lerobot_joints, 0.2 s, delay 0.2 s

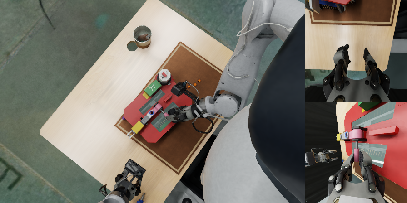R joints -31 -61 -49 -94 45 -11 -50, 240 -28 88, 56 60 -57, -8 -64 -76, 15. L joints 6 -47 68 -93 43 4 17, 214 231 84, 5 -54 -84, -100 -5 -2, 39. Camera 224 105 1109, 10 -14 -98, -80 -60 0
{"right_j1.pos": -31.0, "right_j2.pos": -61.2, "right_j3.pos": -49.1, "right_j4.pos": -93.7, "right_j5.pos": 44.9, "right_j6.pos": -10.9, "right_j7.pos": -50.5, "right_grip.pos": 12, "left_j1.pos": 5.7, "left_j2.pos": -47.1, "left_j3.pos": 68.3, "left_j4.pos": -92.8, "left_j5.pos": 43.3, "left_j6.pos": 4.1, "left_j7.pos": 16.8, "left_grip.pos": 32}

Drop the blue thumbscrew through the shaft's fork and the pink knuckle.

{"right_j1.pos": -31.0, "right_j2.pos": -61.2, "right_j3.pos": -49.1, "right_j4.pos": -93.7, "right_j5.pos": 44.9, "right_j6.pos": -10.9, "right_j7.pos": -50.5, "right_grip.pos": 0, "left_j1.pos": 11.8, "left_j2.pos": -41.4, "left_j3.pos": 70.6, "left_j4.pos": -89.0, "left_j5.pos": 44.9, "left_j6.pos": 7.6, "left_j7.pos": 24.3, "left_grip.pos": 32}
